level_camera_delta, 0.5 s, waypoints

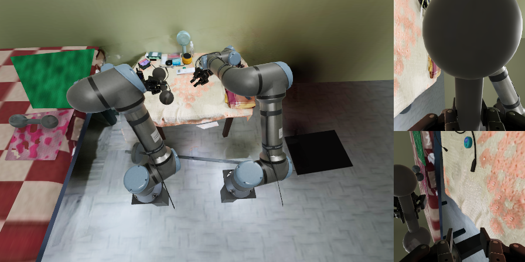R -28 853 831, -77 45 -45, 46 88 9, 44. L -195 777 744, 99 5 11, 5 -100 0, 32. Camera 1469, -1 88 48, 100 1 0

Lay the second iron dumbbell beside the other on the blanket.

R500499500500500500501 L464482482500494499468
